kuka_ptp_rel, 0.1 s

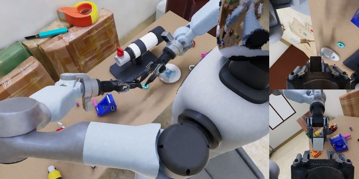R joints -153 -33 70 99 94 18 -49, 320 -46 604, -4 97 -22, 82 -10 -57, 47. L joints 144 51 -74 -90 87 0 -57, 332 -11 615, -38 -84 -39, 81 -10 -57, 34. Camera -15 357 1415, 36 -37 -86, -72 -70 0

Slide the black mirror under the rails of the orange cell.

R: PTP_REL {A1 -0.14, A2 -0.15, A3 0.00, A4 0.03, A5 -0.04, A6 0.09, A7 0.27}
R: GRIP(46.2)
L: GRIP(0.0)
